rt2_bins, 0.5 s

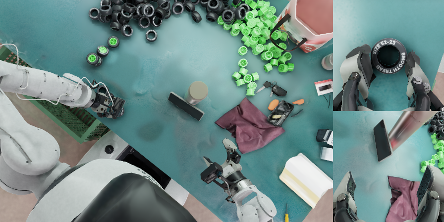R 301 -135 200, 32 83 -45, 89 -11 44, 99. L 181 251 17, 16 -60 -79, -97 -26 0, 48. Camera 255 45 1212, 4 3 -100, 62 -79 0

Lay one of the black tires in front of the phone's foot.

0 128 128 128 128 128 128 45 131 122 150 128 129 134 183
